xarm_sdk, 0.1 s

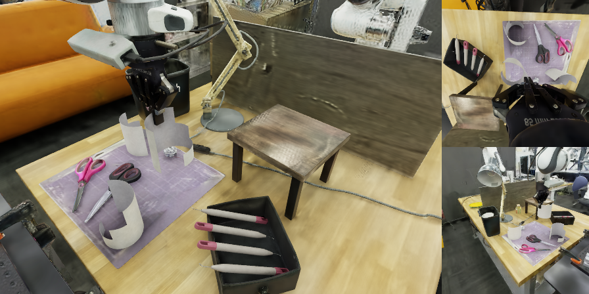R 466 26 201, -1 -1 -100, 1 100 -1, 4. Camera 190 -381 486, 61 51 -61, 64 -77 -1
arm.set_servo_cartesian([466.4, 26.3, 201.3, -179.6, -0.8, 179.4])
arm.set_gripper_position(35)

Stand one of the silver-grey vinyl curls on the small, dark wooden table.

arm.set_servo_cartesian([505.0, 2.2, 253.5, -179.8, -0.3, 179.0])
arm.set_gripper_position(0)
